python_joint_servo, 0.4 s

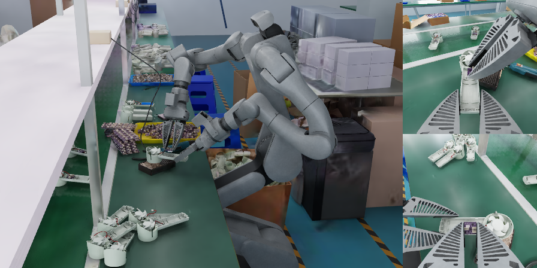R joints -20 -58 -53 -142 112 -73 -38, 208 3 124, 21 47 -86, 91 -42 0, 26. L joints 112 26 22 -168 -23 69 26, 169 33 88, 69 -33 -65, -43 -90 0, 45. Base. Camera 257 1778 822, -9 -93 -34, -100 10 0
right.servo_j([-0.349, -1.005, -0.921, -2.477, 1.954, -1.273, -0.656])
right.gripper.move(0.026)
left.servo_j([1.953, 0.456, 0.385, -2.939, -0.395, 1.207, 0.447])
left.gripper.move(0.045)
base.move(0.000, 0.000, 0.000)

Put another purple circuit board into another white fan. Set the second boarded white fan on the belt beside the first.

right.servo_j([-0.326, -1.007, -1.003, -2.471, 1.857, -1.233, -0.593])
right.gripper.move(0.000)
left.gripper.move(0.000)
